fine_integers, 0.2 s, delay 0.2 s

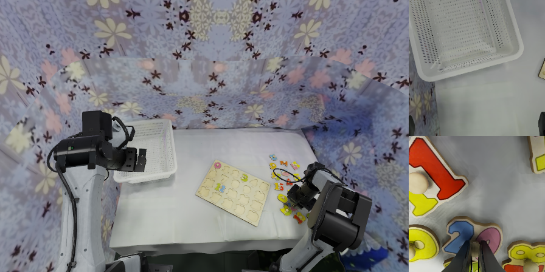R 289 -377 19, -2 1 -100, -71 -71 1, 9. L 274 275 326, 49 0 -87, 1 -100 1, 98. Camera -54 32 845, 66 1 -75, 5 -100 3
28940,-37743,1893,-29029,11987,345,894,27442,27537,32567,30295,267,7995,9820

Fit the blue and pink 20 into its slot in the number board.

29265,-35867,6611,-29391,11160,-1528,0,27442,27533,32575,30293,263,8001,9820
